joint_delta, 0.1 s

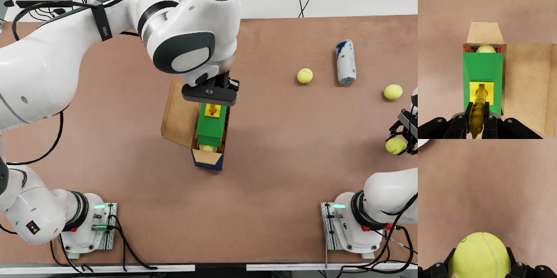R joints -14 9 -25 -149 6 136 -151, 250 -744 41, -28 24 -93, 93 31 -20, 68. L joints -47 5 -17 -93 2 96 125, 278 16 414, -1 1 -100, 15 99 1, 19. Camera -81 21 1039, 35 1 -94, 0 -100 -1

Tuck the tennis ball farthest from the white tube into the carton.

R497466496502482464514460 L503470500462495518504481
